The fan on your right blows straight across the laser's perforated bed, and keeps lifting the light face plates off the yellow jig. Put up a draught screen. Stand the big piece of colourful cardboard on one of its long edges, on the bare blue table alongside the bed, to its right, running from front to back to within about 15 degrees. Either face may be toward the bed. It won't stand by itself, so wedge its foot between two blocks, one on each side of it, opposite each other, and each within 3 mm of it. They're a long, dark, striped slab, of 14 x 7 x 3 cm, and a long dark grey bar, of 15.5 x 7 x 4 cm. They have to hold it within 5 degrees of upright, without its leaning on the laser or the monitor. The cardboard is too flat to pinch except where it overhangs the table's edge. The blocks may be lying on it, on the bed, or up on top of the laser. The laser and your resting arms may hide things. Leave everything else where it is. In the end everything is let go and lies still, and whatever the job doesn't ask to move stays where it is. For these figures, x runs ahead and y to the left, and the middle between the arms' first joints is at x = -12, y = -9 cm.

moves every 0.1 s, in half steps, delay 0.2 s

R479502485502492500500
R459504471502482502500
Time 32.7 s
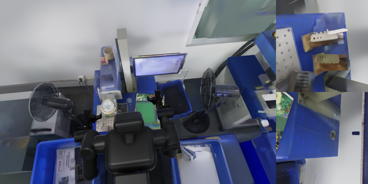C562 R524819412481555581598500522107e546788285 L391822372516557581598498482107e406781247

R444508459502476502500e550486478
R440508456502474500500e559484482
R446510457502476500500
R444508459502476502500
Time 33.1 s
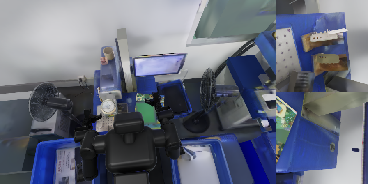C562 R515819407471553579594501534107e551787282 L391822372516557581598498482107e406781247

R440508456502476502500
R446508459502478500500e536486494
R444508459502476500500e537486498
R442508456504474501500
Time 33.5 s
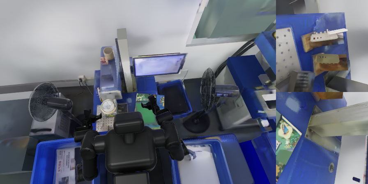C562 R505820400458552575588502548107e557785280 L391822372516557581598498482107e406781247

R444508457503476503500
R446512457502478502500
R442510456502476502500
R446508459502476500500
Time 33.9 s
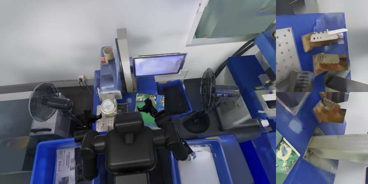C562 R492821391444549567577502563107e563783279 L391822372516557581598498482107e406781247

R446508459502476500500
R442506458503476503500
R445506461502478502500
R451508464502478500500
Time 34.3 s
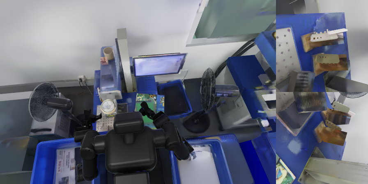C562 R481822383433547558566501575107e565782281 L391822372516557581598498482107e406781247

R456504470504480501500
R461506471502484500500
R468504477502488500500
R475502482502490500500
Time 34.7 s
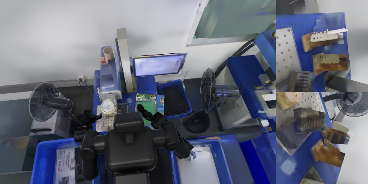C562 R471823376425545548554501584107e566782283 L391822372516557581598498482107e406781247

R481504485500492500500
R486504489500492500500
R488502491500494500500
R488502491502494500500
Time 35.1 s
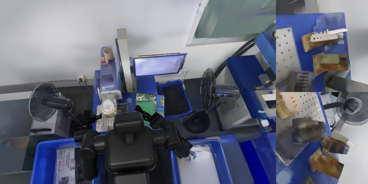C562 R467823372421544543548500588107e565782284 L391822372516557581598498482107e406781247

R486502491502494500500
R488504491500494500500
R491502494
R495500497
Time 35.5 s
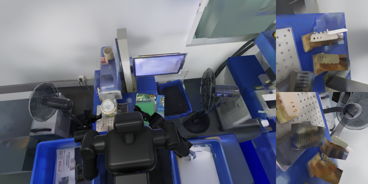C562 R464824370420544540545500589107e565783285 L391822372516557581598498482107e406781247

hold
hold
hold
R477510511500500500484
R452518524500498500484
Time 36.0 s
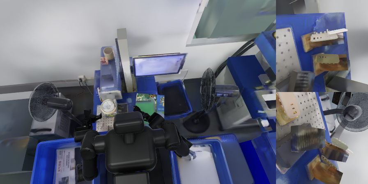C562 R463824370419544539544500590107e564783286 L391822372516557581598498482107e406781247

R438522529500498500488
R440520530
R449518526
R458516521
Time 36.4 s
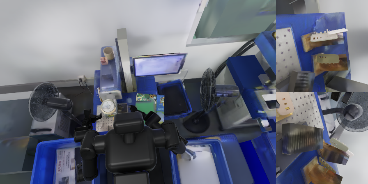C562 R456826374419544539543500590091e558786290 L391822372516557581598498482107e406781247

R467516517
R473514512e487502530
R479510510e496500528
R484508509
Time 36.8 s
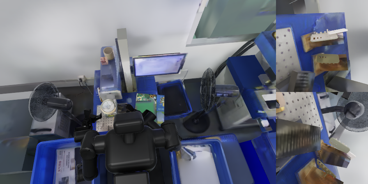C562 R446830378419544539543500590091e550788296 L391822372516557581598498482107e406781247

R486508507
R487506505
R487506505
R487506505e501496523
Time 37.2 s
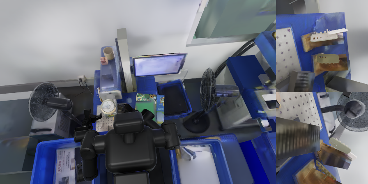C562 R443832380419544539543500590091e549788300 L391822372516557581598498482107e406781247

R487506505e504496528
R495504505
hold
hold
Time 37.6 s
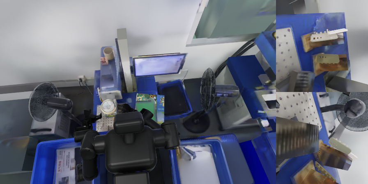C562 R441833381419544539543500590091e548788303 L391822372516557581598498482107e406781247

hold
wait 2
R500502500500500500460
R500500500500500500460
R500500500500500500460
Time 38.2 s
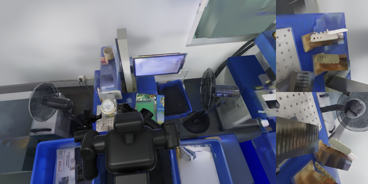C562 R441833381419544539543500590087e548788304 L391822372516557581598498482107e406781247

R500500500500500500460
R500500500500500500460
R500500500500500500460
hold
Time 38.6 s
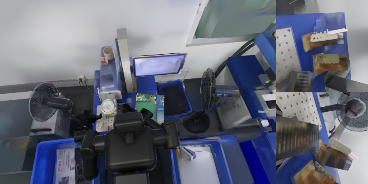C562 R441834381419544539543500590071e548788304 L391822372516557581598498482107e406781247

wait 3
R518484500500504500490
R536466502500508500490
R555466510502514502490
R564476514502518502490
R573488514500522500490
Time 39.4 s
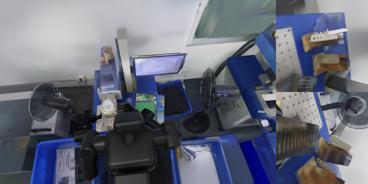C562 R445832381420545540545500589071e551787302 L391822372516557581598498482107e406781247

R545490508500514502490
R543488510502514502490
R558486517502518502490
R573486522502522500490
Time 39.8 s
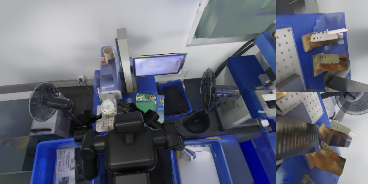C562 R458829383426545551557500582071e558786295 L391822372516557581598498482107e406781247

R544490512502514500490
R542492515500516502490
R554492526500522502490
R568494536502526500490
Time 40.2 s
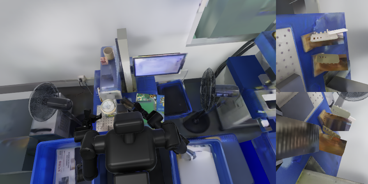C562 R469827386433544560567500575071e561785290 L391822372516557581598498482107e406781247

R566496537502526500490
R563498541502526502490
R556498541502524502490
R556502543502526500490
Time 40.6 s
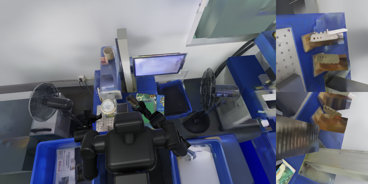C562 R482828393445545570579500562071e562784286 L391822372516557581598498482107e406781247

R555504547502528500490
R551504546500526502490
R551504548500524502490
R554504553502526500490e487506520
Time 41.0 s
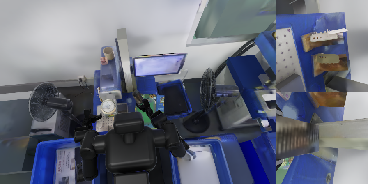C562 R493829401459545579589500546071e559785285 L391822372516557581598498482107e406781247

R550504550502526500490e491504523
R548504554502524500490
R547506557504524501490
R546506559504526501490
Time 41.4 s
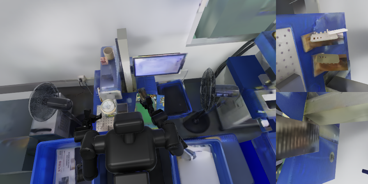C562 R503832410473545585595500530071e555786289 L391822372516557581598498482107e406781247

R541510562502524500490
R535512565502522500490e487500559
R534514569502522500490e492498566
R519506545502512498490
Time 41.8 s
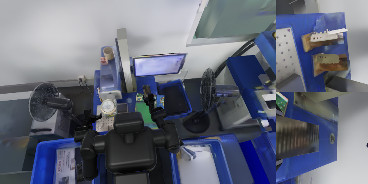C562 R512835421488545589599500513071e550788295 L391822372516557581598498482107e406781247

R510510545502510500490
R510522556502512500490
R512522558502514500490e481490567
R509522541504508501490e494488556
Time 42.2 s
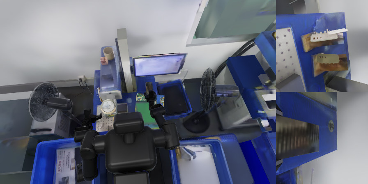C562 R516840431498545589600500503071e547788305 L391822372516557581598498482107e406781247

R503530525
R498522491
R496506464
R495498450e533504462
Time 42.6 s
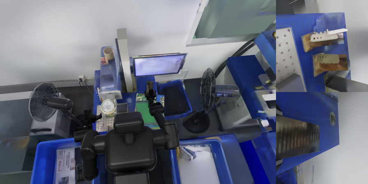C562 R518845438502544590600500498071e545786313 L391822372516557581598498482107e406781247

R500500447e539500464
R497498448
R493498447
R495498466
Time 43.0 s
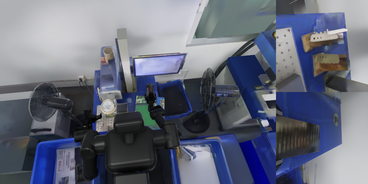C562 R518846428502544590600500498071e550787307 L391822372516557581598498482107e406781247

R498498473
R500498473e521496486
R498498471e523496487
R498498479
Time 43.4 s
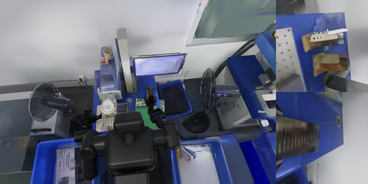C562 R518846421502544590600500498071e552787301 L391822372516557581598498482107e406781247

R498498483
R499498485
R497498485
R497498485
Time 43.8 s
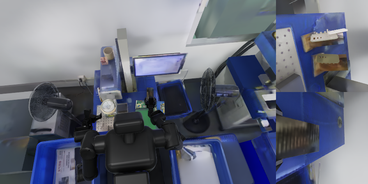C562 R517846417502544590600500498071e555786298 L391822372516557581598498482107e406781247

R500498484
R499498485
R500498492
hold
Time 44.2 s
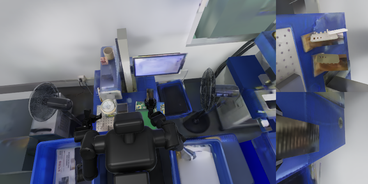C562 R517846414502544590600500498071e556786296 L391822372516557581598498482107e406781247

hold
hold
R500498502500502500530
R500498502500502500530
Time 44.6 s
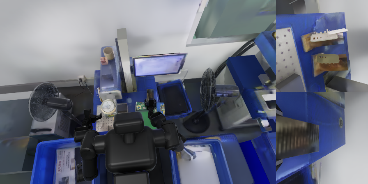C562 R517846413502544590600500498071e556786296 L391822372516557581598498482107e406781247

R498498500500500500527
R500500500500500500510
hold
hold
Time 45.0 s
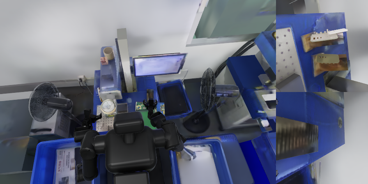C562 R517845413502543590600500498100e556786295 L391822372516557581598498482107e406781247

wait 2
R500484480
R499466457
R485462448498488500500
R473464447498476500500
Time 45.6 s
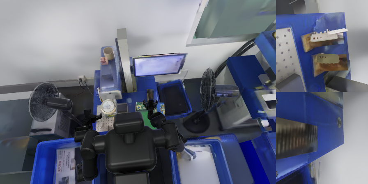C562 R517843411502543590600500497101e558786294 L391822372516557581598498482107e406781247

R465474464498466498500
R460488477497462497500
R462492487497462497500
R459488491498462498500
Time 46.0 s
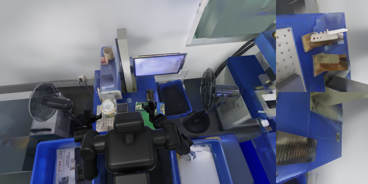C562 R511837402486544589599499516101e568782289 L391822372516557581598498482107e406781247

R461490491498464498500
R459490489498464498500
R459490489498462498500
R461490491498462498500
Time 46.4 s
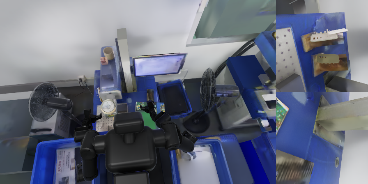C562 R504836400466546582592498539101e574778293 L391822372516557581598498482107e406781247

R463488492499462496500
R463488492499464496500
R461490491498464498500e504492530
R461490491498462498500
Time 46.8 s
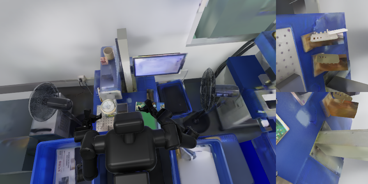C562 R494834397444548567576498565101e579775300 L391822372516557581598498482107e406781247

R463492492498464498500
R462490494501464496500
R463490492499462496500
R465490492498462498500
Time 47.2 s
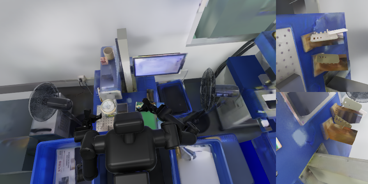C562 R486832394428550549555498583101e579773307 L391822372516557581598498482107e406781247

R464490494500464498500
R461490493500464498500
R459488493498464498500
R462488496498466498500
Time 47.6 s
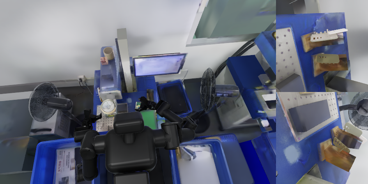C562 R478830392419552527530498595101e577772316 L391822372516557581598498482107e406781247

R476492499500478498500
R480494500500482498500
R481496494500480500500
R478492497500482500500
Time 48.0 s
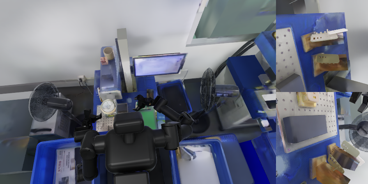C562 R472829390416554509510499600101e572771324 L391822372516557581598498482107e406781247

R484496498500484498500
R484496498500486500500
R484496497500488500500
R484496497500486500500
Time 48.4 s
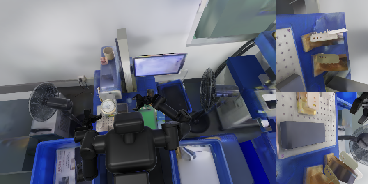C562 R469828389416554498497499600101e569771328 L391822372516557581598498482107e406781247

R484496497500486500500
R492498500500494500500
hold
hold
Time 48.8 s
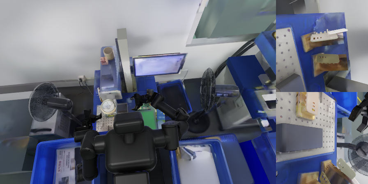C562 R466828388416554490488500599101e566771331 L391822372516557581598498482107e406781247

hold
R474510496500500500488
R448520493500500500488
R433526487500500500491
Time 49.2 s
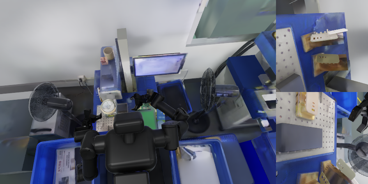C562 R465828388416554490488500599099e565771332 L391822372516557581598498482107e406781247

R439528490
R448526493
R458522495
R466520497
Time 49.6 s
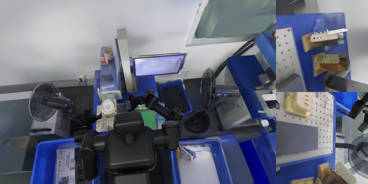C562 R453833386416554491489499599089e556774333 L391822372516557581598498482107e406781247

R472518496
R480512498
R484510498
R486508499
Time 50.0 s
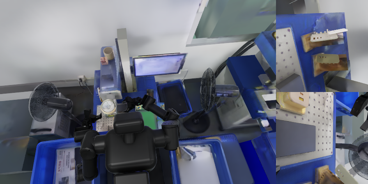C562 R447836386416554491489500599089e550776334 L391822372516557581598498482107e406781247

R486508499
R488508499
R486508499
R486508499
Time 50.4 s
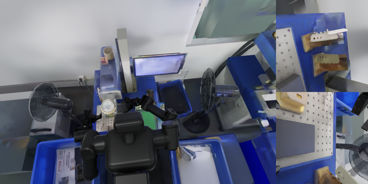C562 R444838385416554491489500599089e547776334 L391822372516557581598498482107e406781247

R492504500
hold
hold
hold
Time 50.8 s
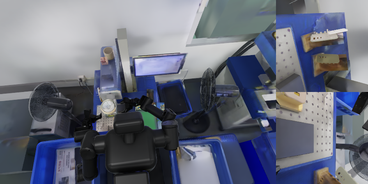C562 R442840385416554491489500599089e545776334 L391822372516557581598498482107e406781247

R500500500500500500460
R500500500500500500460
R500500500500500500460
R500500498500500500460
